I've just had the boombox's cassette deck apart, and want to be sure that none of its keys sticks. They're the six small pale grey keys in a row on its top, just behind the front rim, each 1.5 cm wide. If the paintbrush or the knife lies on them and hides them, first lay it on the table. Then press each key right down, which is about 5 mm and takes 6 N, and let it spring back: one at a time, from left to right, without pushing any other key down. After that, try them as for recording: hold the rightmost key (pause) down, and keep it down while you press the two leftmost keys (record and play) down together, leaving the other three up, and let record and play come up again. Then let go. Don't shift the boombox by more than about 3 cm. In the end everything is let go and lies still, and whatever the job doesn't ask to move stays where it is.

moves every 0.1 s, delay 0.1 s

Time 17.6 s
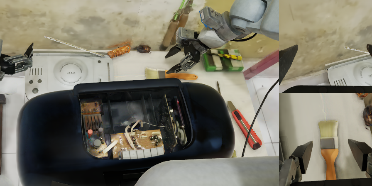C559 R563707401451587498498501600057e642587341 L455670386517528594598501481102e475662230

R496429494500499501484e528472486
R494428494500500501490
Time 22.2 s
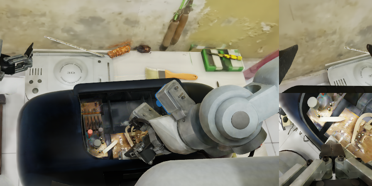C559 R528678314459591506561522576000e633571344 L455670386517528594598501481102e475662230

R516498503
R512508501 Le493497497
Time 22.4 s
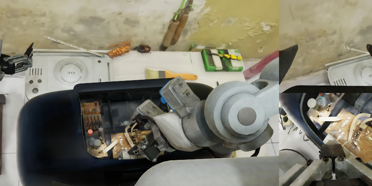C559 R531676315459591506561522576000e636569343 L455670386517528594598501481102e475662230

R504513498 Le492496496
R501510498e500512501
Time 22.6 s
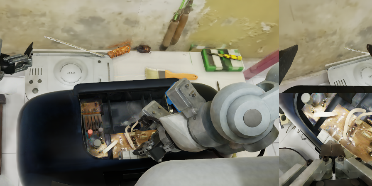C559 R532678315459591506561522576000e637570342 L455670386517528594598501482102e474662229

R501507500e501510501
R501505500 L501499498499500500500
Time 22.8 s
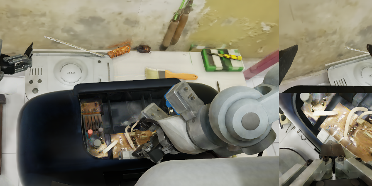C559 R531679315459591506561522576000e637571343 L455670386517528594598501482102e474661229

R502504500 L502499496498500500500
R502495500 L504496492495500501495
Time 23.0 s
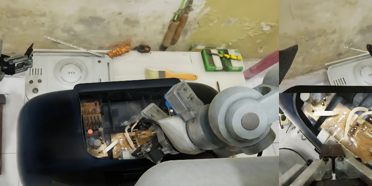C559 R531679315459591506560522576000e637572343 L455670385518529594598501481102e473661229

R502487500 L506494488493499501495
R510491502 L509489483491499502491
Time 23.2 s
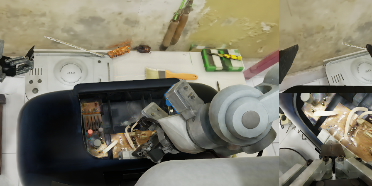C559 R532678315459591506561522576000e638571342 L456670383517534592598500482099e473661228

R516498503 L511488479488500502494e481489488
R512508501 L512485477487500502490e449470481
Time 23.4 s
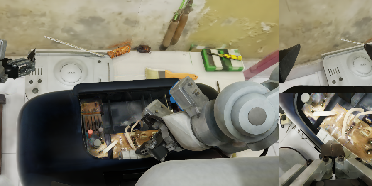C559 R534676315459591506561522576000e640570341 L458669379516542589598499483095e470659225

R504513499 L514486476487500503493
R501510499e500512501 L517491474485501504489
